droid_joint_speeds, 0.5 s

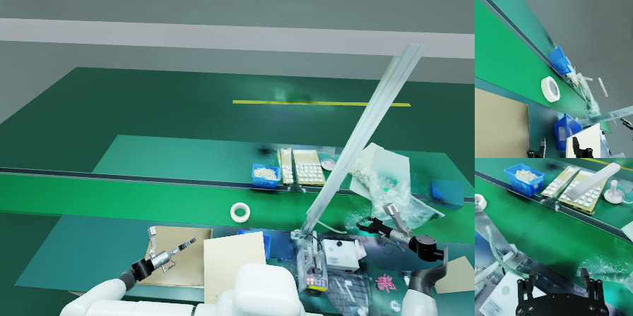R joints -2 69 25 -74 27 33 69, 459 -532 279, 68 40 -61, 50 -86 -1, 71. L joints -15 95 69 -99 -126 3 -46, 357 327 139, 67 -68 -29, -12 -49 87, 45. Camera -56 70 1248, 68 4 -73, 7 -100 1

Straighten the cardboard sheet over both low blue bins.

[0.00, 0.00, 0.00, 0.00, 0.00, 0.00, 0.00, 0.00, 0.16, -0.04, 0.24, 0.00, -0.03, -0.24, -0.47, 0.35]
